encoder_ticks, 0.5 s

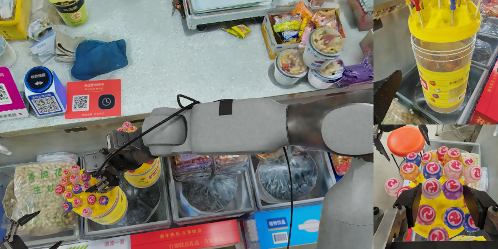R joints -114 -82 90 101 111 -16 -20, 335 270 52, -6 70 -71, 100 9 1, 51. L joints 147 -35 -91 -100 -64 -20 72, 256 395 -55, 54 -77 -34, -82 -58 0, 100. Camera 105 51 925, 37 -5 -93, -14 -99 0
754,1118,3074,3198,3316,1861,1826,51,3720,1649,1007,911,1318,1826,2866,100

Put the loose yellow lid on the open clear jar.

733,1124,3082,3200,3302,1863,1835,10,3720,1649,1007,911,1318,1826,2866,100
